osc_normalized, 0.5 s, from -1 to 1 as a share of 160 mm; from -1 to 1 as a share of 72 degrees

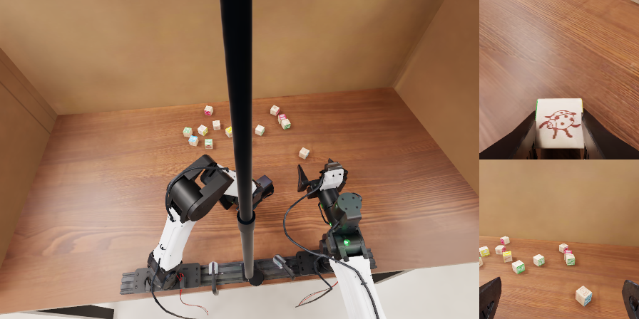R 243 -229 210, 99 12 1, 12 -99 1, 95. L 297 80 17, 61 54 -58, 66 -75 0, 30. Camera -166 21 901, 55 -3 -83, -10 -100 -3

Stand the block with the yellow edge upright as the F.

[0.000, 0.000, 0.000, 0.000, 0.000, 0.000, -1.00, -0.012, -0.107, 0.211, -0.214, 0.106, 0.063, 0.67]
